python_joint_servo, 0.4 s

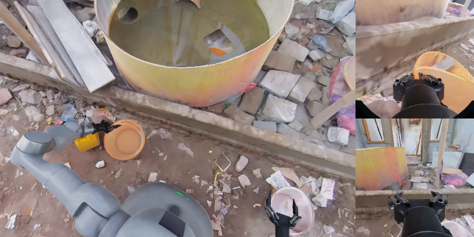R joints -102 57 72 134 45 -31 -18, 419 -338 515, 93 25 -29, 26 -97 0, 97. L joints 53 -3 43 -65 -92 -25 42, 327 585 200, 65 -36 -67, -34 -92 17, 12. Camera 188 41 1411, 30 19 -94, 55 -84 0
right.servo_j([-1.785, 0.991, 1.253, 2.343, 0.783, -0.537, -0.322])
right.gripper.move(0.097)
left.servo_j([0.932, -0.051, 0.753, -1.134, -1.599, -0.435, 0.728])
left.gripper.move(0.012)

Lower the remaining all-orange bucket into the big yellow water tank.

left.servo_j([0.936, 0.073, 0.745, -1.268, -1.659, -0.426, 0.688])
left.gripper.move(0.000)
